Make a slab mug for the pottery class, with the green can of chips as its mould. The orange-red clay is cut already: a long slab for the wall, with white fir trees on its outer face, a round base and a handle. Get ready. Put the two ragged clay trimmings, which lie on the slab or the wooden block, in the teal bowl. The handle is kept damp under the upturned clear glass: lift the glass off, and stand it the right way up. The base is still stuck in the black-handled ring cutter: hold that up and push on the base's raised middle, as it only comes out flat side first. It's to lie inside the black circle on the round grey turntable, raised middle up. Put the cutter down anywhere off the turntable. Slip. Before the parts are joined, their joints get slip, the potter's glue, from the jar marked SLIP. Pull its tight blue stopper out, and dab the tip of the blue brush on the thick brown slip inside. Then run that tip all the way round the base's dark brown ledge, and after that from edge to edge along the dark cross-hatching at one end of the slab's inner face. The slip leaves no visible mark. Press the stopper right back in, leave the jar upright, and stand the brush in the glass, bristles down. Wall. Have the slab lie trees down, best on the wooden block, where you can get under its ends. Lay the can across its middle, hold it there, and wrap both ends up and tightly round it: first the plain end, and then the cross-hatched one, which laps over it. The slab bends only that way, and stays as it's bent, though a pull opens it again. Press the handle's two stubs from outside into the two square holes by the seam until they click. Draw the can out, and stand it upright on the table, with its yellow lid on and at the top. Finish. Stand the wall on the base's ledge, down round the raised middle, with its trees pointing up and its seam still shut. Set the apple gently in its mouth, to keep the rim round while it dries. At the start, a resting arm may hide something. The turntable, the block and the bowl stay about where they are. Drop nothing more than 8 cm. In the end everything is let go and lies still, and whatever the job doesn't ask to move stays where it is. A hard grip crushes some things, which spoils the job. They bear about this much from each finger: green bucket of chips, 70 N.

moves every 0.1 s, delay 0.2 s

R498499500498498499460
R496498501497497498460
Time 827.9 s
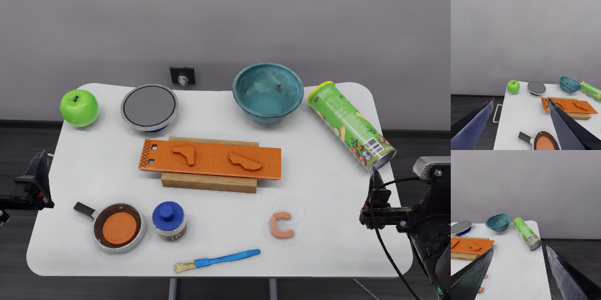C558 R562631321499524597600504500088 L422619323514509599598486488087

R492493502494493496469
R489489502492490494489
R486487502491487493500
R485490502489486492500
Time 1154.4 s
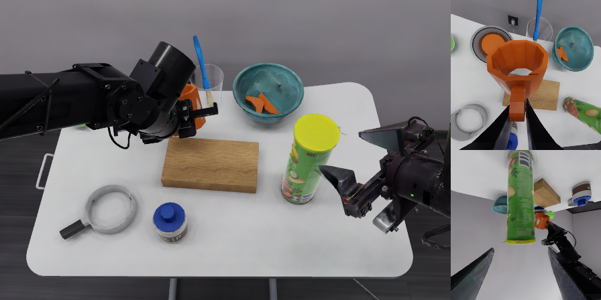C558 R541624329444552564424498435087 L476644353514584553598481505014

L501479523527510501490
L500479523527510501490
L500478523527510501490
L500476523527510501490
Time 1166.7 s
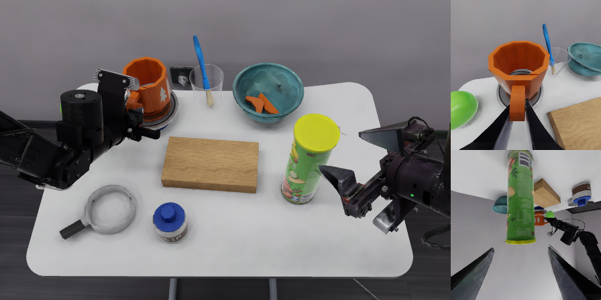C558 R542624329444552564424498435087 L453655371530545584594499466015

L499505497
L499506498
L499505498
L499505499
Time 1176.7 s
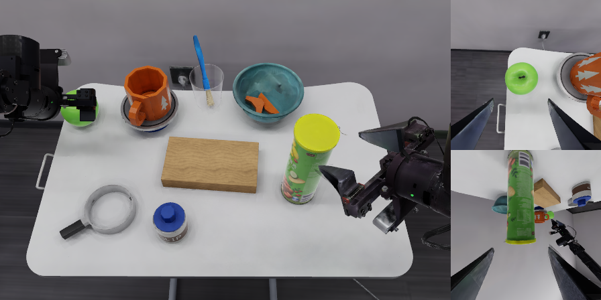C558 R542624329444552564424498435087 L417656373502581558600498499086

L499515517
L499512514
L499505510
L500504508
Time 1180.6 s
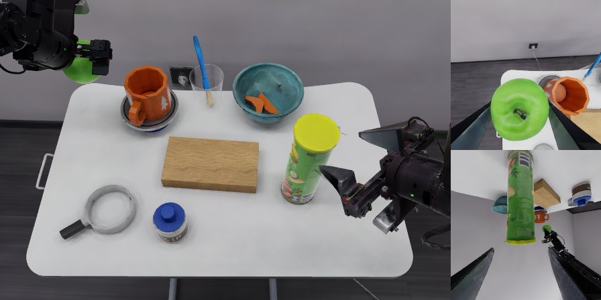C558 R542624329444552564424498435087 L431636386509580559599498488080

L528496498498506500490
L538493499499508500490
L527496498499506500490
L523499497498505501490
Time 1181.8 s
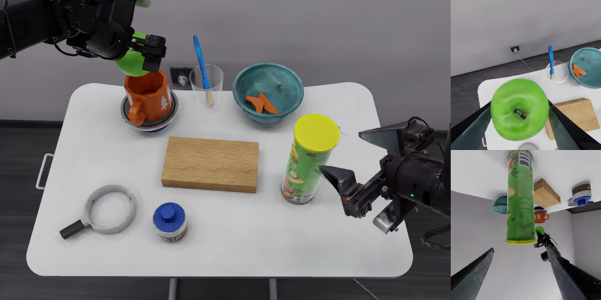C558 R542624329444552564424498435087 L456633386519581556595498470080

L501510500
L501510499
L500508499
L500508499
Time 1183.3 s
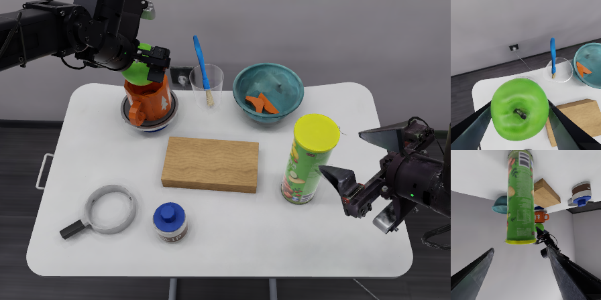C558 R542624329444552564424498435087 L457639386519581556595498470080

L503506497
L503506497
L501506498
L501507498
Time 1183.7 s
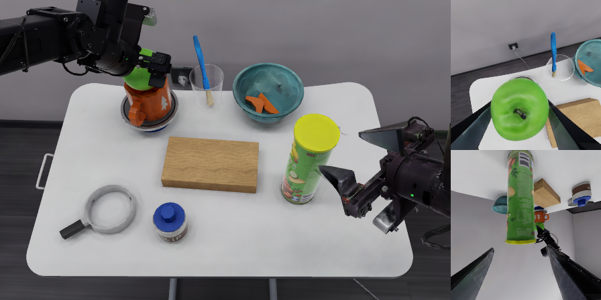C558 R542624329444552564424498435087 L457641385519581556595498469079

L501506500
L501507500
L500508499
L500508499
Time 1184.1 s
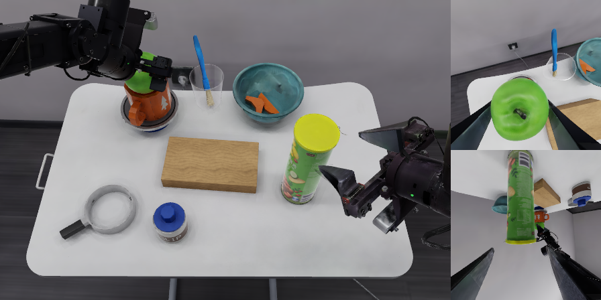C558 R542624329444552564424498435087 L457643384520581556595498469079

L500507499
L500508499
L500509499
L499510498
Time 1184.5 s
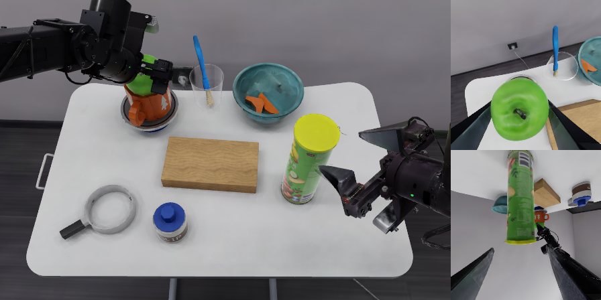C558 R542624329444552564424498435087 L458645384520580556595498469079

L500500500500500500490
L500500500
hold
hold
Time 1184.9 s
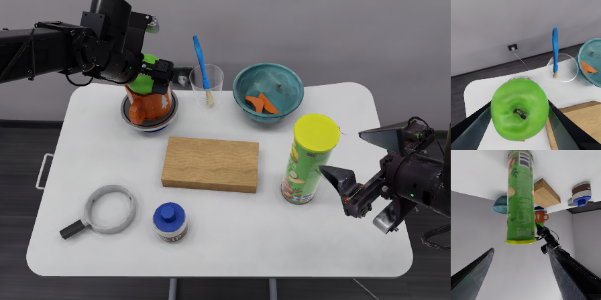C558 R542624329444552564424498435087 L458646385520579557595498469079

hold
L500501499500500500514
L500501499500500500508
L500501499500500500507
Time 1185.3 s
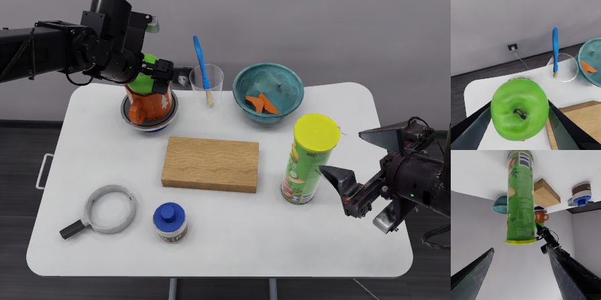C558 R542624329444552564424498435087 L458646385520579557595498469080

hold
hold
hold
hold
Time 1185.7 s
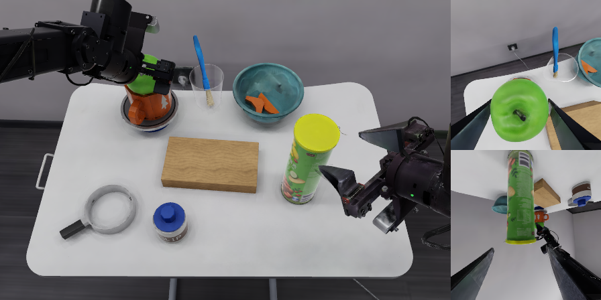C558 R542624329444552564424498435087 L458646385520579557595498469086

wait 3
L499491496
L497482493
L495467486
L494457481
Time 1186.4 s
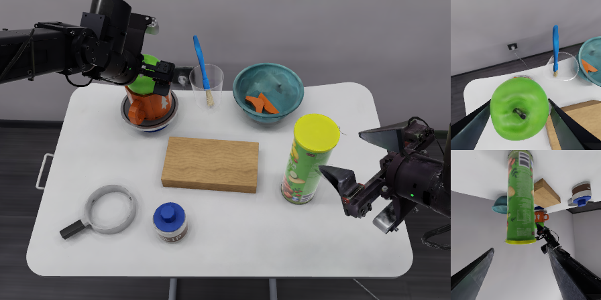C558 R542624329444552564424498435087 L457645384520580557595498469086

L493454477
L492455477
L493463481
L495471485
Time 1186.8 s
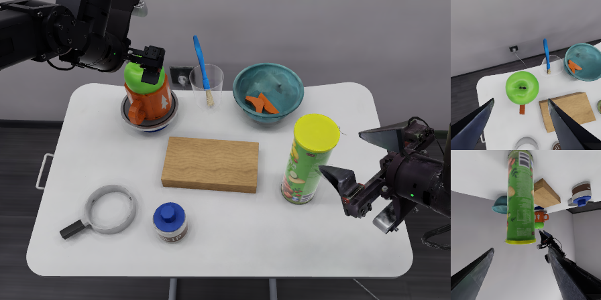C558 R542624329444552564424498435087 L456629378521579558595498469086

L497486491
L498495495
L499498498
L499498499
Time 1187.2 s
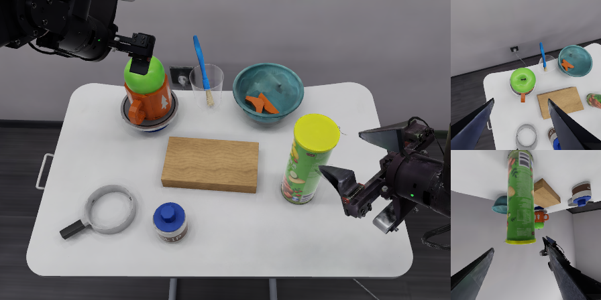C558 R542624329444552564424498435087 L454620374521579557595497469086

L499498499
L499498499
L499498499
L499498499
L500498500
hold
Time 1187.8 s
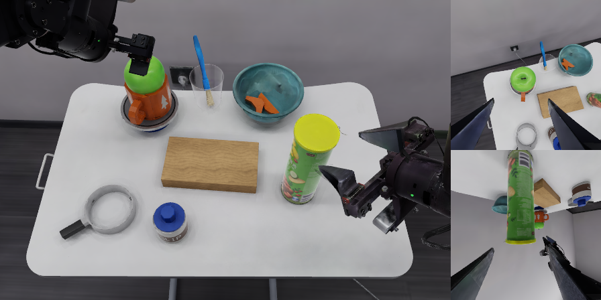C558 R542624329444552564424498435087 L454620373521580557595498469086

hold
hold
hold
hold
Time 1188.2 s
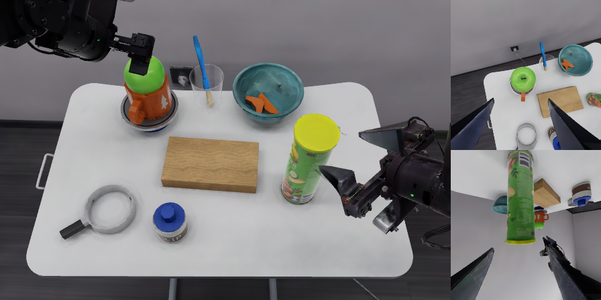C558 R542624329444552564424498435087 L454620373521579557595498469086

hold
hold
hold
hold
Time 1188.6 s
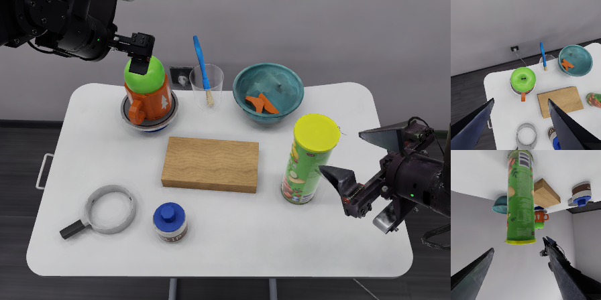C558 R542624329444552564424498435087 L454620373520579557595498469086

hold
hold
hold
hold
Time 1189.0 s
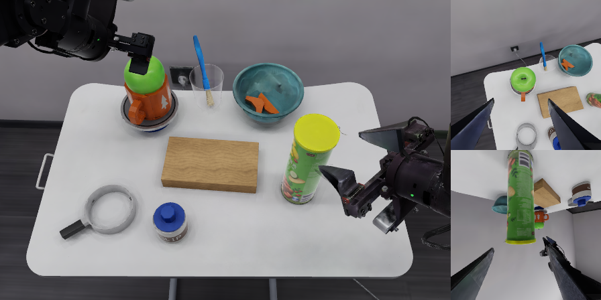C558 R542624329444552564424498435087 L454620373520579557595498469086

done
